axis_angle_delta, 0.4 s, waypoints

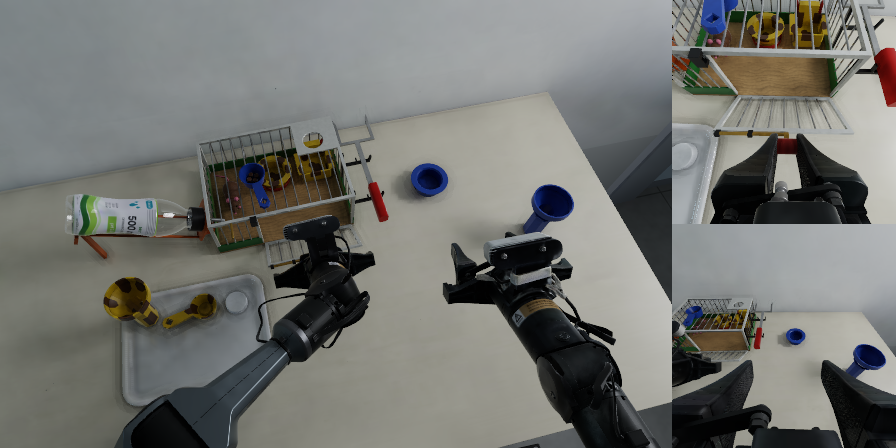R 304 -302 258, 89 -1 -46, 0 -100 1, 75. L 410 -83 92, 63 2 -78, 4 -100 0, 22. Camera 68 -40 864, 46 -10 -88, -21 -98 0

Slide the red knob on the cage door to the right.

left position: -2.3 -0.5 -3.9; rotation: 0.00 1.00 -0.06 7.9; gripper: 0.8
